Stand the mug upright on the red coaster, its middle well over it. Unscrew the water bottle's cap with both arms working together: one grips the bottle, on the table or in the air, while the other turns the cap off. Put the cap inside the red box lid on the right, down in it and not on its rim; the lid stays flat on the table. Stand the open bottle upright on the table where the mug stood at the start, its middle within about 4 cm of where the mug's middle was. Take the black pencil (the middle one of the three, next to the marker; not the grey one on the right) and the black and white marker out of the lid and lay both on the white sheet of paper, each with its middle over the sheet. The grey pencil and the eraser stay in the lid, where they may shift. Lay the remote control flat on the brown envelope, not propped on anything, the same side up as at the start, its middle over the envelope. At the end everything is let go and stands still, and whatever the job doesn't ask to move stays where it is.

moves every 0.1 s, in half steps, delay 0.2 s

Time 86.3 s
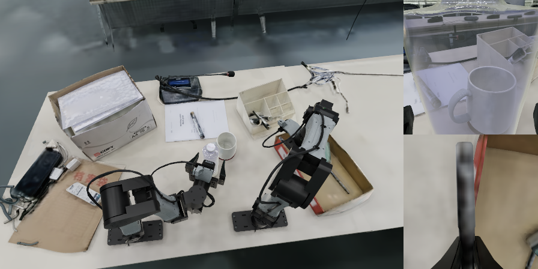C561 R582708350497600504583501556011 L506701340531506595595501469098

R432484549506504508490
R430492551502504507490
R432494549502504507490
R432496549502506507490
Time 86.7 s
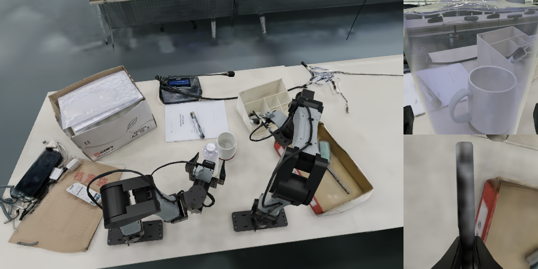C561 R571705358496600507581499558011 L506701340531507595595502469098

R432496551502506507490
R436498550502506507490
R436498552503506505490
R435500556505506505490
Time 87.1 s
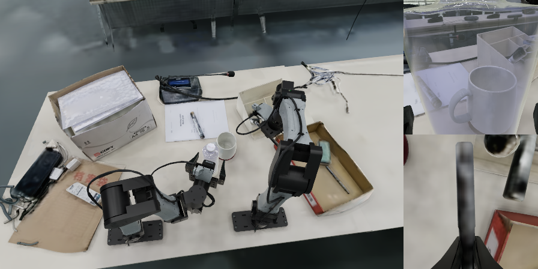C561 R560705366494600506581501559011 L506701340531507595595502469098

R435500554505506503490
R436502552503506503490
R436502552503506503490
R439502553503506503490
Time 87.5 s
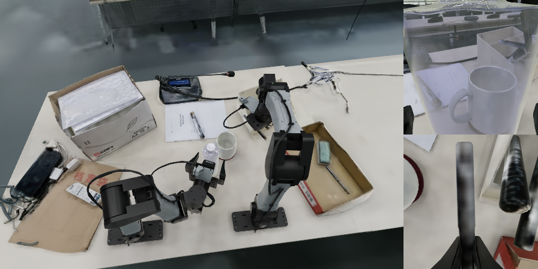C561 R549706375493600507580501560011 L506701340531507595595502469098

R440506551504508501490
R437508552504508501490
R440508549502508500490
R438512549502510499490
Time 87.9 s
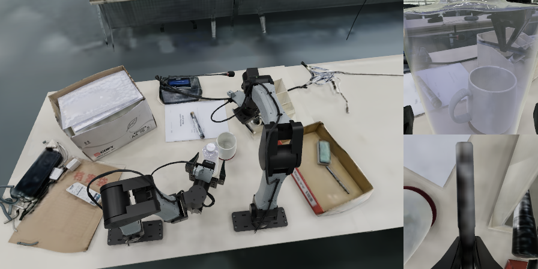C561 R538707383493599508580501559011 L506701340531507595595502469098

R437514546502512499490
R439516538502512499490
R436520534500514498490
R435524531500516498490
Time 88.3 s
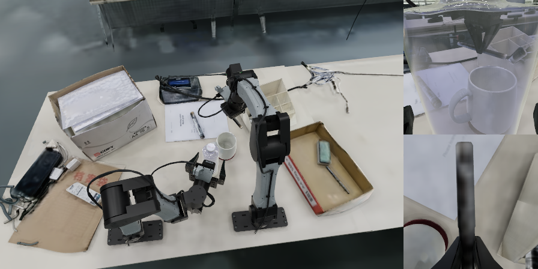C561 R526710391493599509582501558011 L506701340531507595595502469098

R437526528499516498490
R442540517495520497490
R448550510493522496490
R454554503493524496490
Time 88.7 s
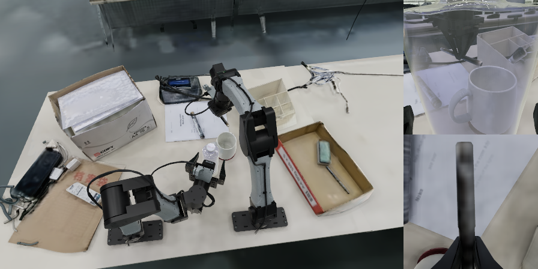C561 R514714396494599508584501554011 L506701340531507595595502469098

R471554501495520497490
R487546503499516498490
R502540500499512498490
R508542492497508495490
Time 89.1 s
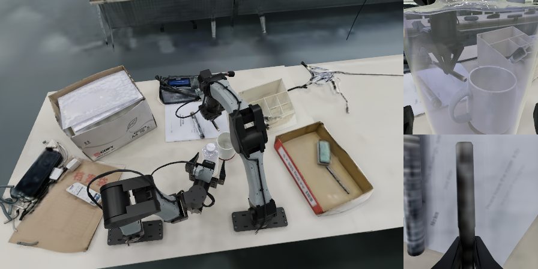C561 R506723396496600505588501547011 L506701340531507595595502469098

R510546486493506494490
R508544485493504494490
R505540487493504496490
R506536485495502497490
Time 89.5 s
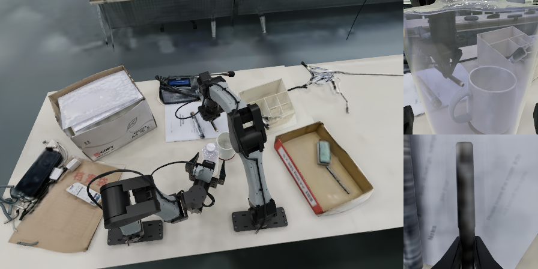C561 R506727397496600506590501543011 L506701340531507595595502469098

R507530487495502497490
R508530485495502497490
R507532487495502497490
R508530485495500497490
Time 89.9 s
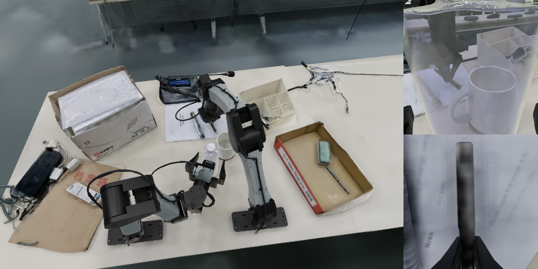C561 R506730397497600505591501542011 L506701340531507595595502469098

R508524485495500497490
R507520487
R507518489
R507518489
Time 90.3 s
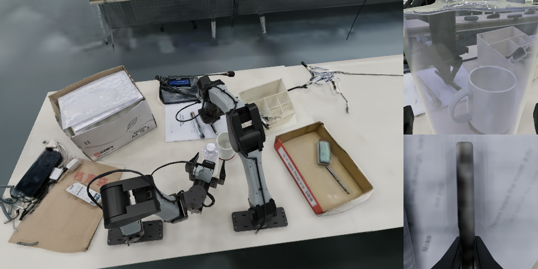C561 R506731397497600505591501541011 L506701340531507595595502469098

R507518489
R505514489
R503508495
R502504499
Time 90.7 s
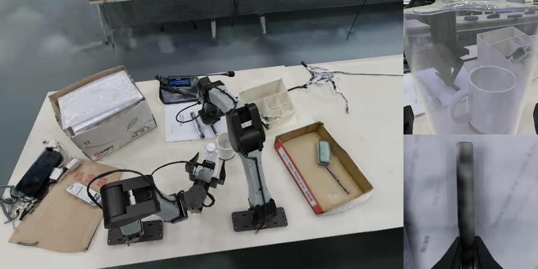C561 R506733396497600503591501541011 L506701340531507595595502469098

hold
hold
hold
R500500500500500500520 L500500500500500500460
R500500500500500500520 L500500500500500500460
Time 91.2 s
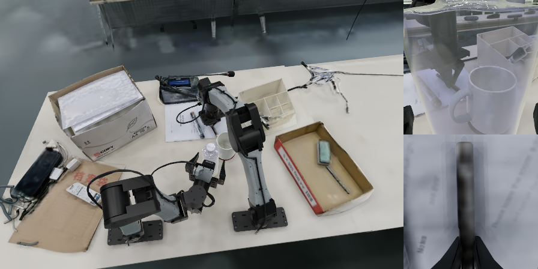C561 R507734395498600503591501541011 L506701340531507595595502469098

R500500500500500500515 L500500500500500500460
L500500500500500500460
L500500500500500500460
L500500500500500500460
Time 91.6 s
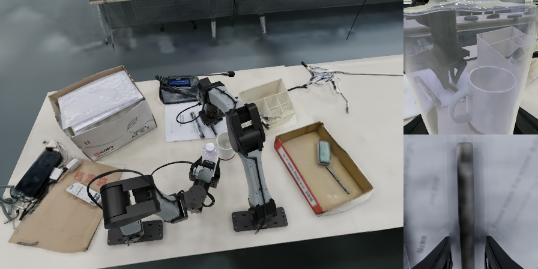C561 R507734395498600503591501541030 L506701340531507595595502469059

L500502500500500500460
R500464498505506503500 L495480503502506507490
R499428496510510509500 L492460506505514514490
R499402487511524515532 L483458512509520523490
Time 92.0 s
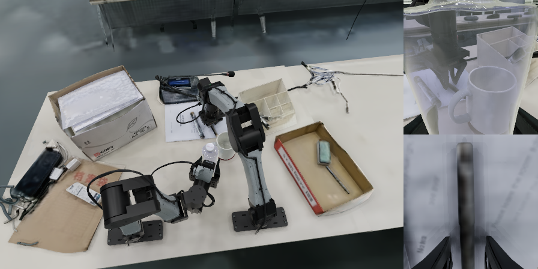C561 R507734395498600503591501541030 L506701340531507595595502468058

R498376483512536519532 L478460515513528524490
R498374475509546523515 L474482512513532532490
R499386463504550526500 L475496510513536538490
R500402451500552527500 L483496504512536534490
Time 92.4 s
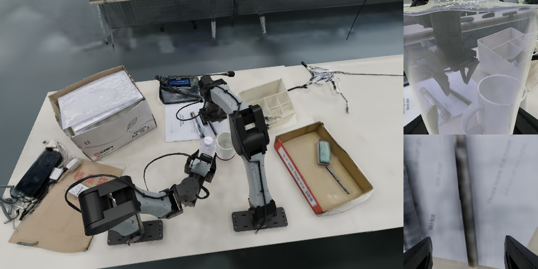C561 R507724393496600505595502532062 L502696344536508593592511463058

R501406447498552526500 L487496501513536530490
R502406443498554526500 L495496495511532523490
R502406441498554526500 L498498491510528519490
R501408436496554526500 L491498494511530521490
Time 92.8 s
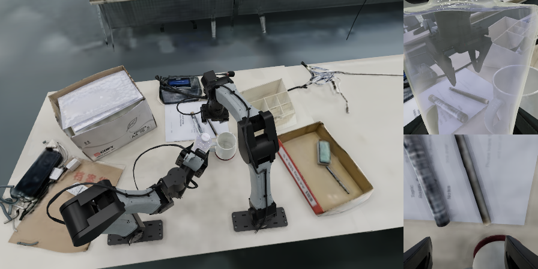C561 R508712385489599507599511508062 L497696349546511588584527453058

R501410436495554528500 L479498501514532528490
R502414435495554528500 L484498496513526522490
R502416433495554528500 L502494484511522513490
R501416430495554528500 L512496478506518508490
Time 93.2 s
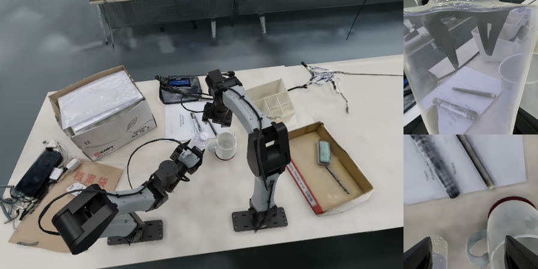C561 R509701376482598508597519483062 L493697352552515584576537446058

R501418430495554528500 L504494483505510503490
R501422430495552528500 L501494488506506501490
R497424429493552527500 L498494491506504501490
R495426429493550527500 L498494493
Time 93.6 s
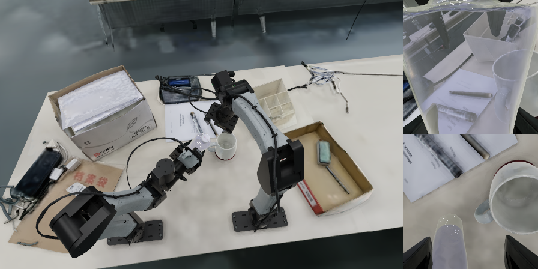C561 R510691366474596512586528458062 L494697350558516580570541441058

R495428429493550529500 L497494495
R493430430493550529500 L499496498
R490434432493550529500
R492452451492536523500
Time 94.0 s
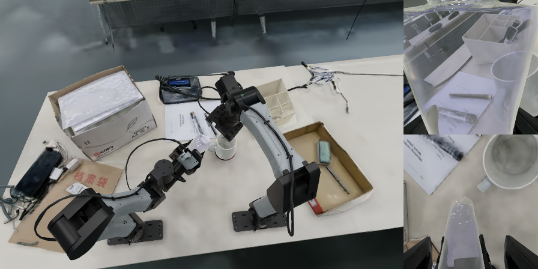C561 R510681356468593518570536438062 L494696349559514579569542441058

R491458454493534521500
R490464458493532521500
R490460458495530519500
R496466468496524516500
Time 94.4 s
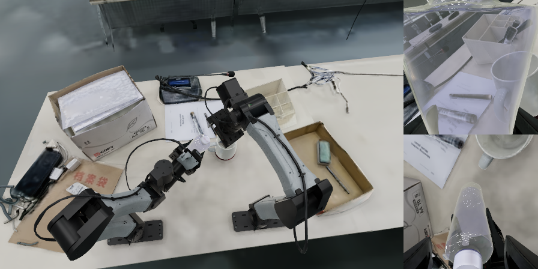C561 R508674349463590522553540426062 L494696349559514579569542441058

R496470474497522514500
R496472476497518514500
R496470476501518513500
R498468477501516513500
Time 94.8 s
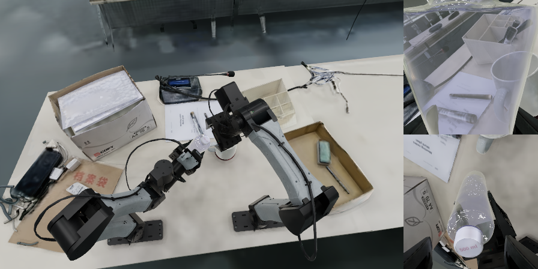C561 R506671345459588524542541419062 L494696349559514579569542441058

R499470479501516511500
R500472484501516511500
R498472483503514511500
R501474488504512509500
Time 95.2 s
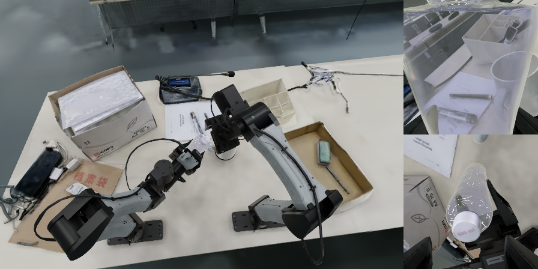C561 R505669342457587525535541416062 L494696349559514579569542441058

R504478491504508507500
R507482496505506505500
R505482495505502503500
R505482495505502503500
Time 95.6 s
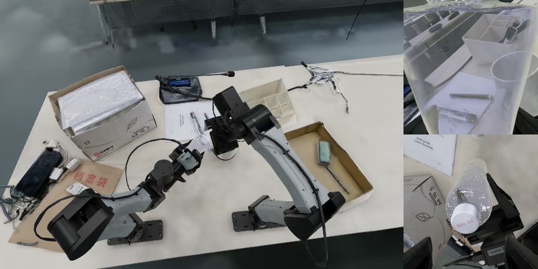C561 R504668341456586526529541414062 L494696349559514579569542441058

R505482495507502504500
R505484495505502503500
R503488497
R500494500
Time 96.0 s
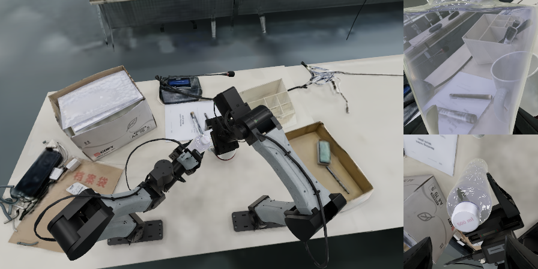C561 R505667341456585528528543414062 L494696349559514579569542441058

hold
hold
hold
hold
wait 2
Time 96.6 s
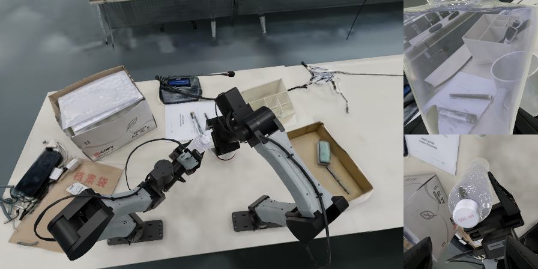C561 R505666340455585529527544414062 L494696349559514579569542441058

hold
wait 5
R492514508497500497500
R484526517493500494500
R481530518494500492500
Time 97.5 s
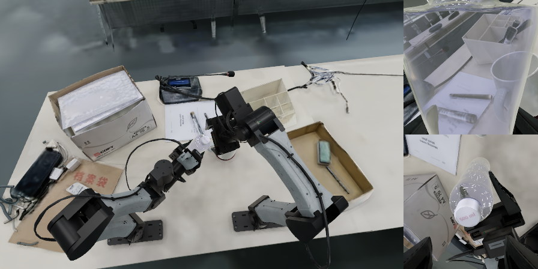C561 R505666341455585529528544414062 L494696349559514579569542441058

R484528517494500492500
R489524512495500495500
R491522510495502495500
R492520508495502495500
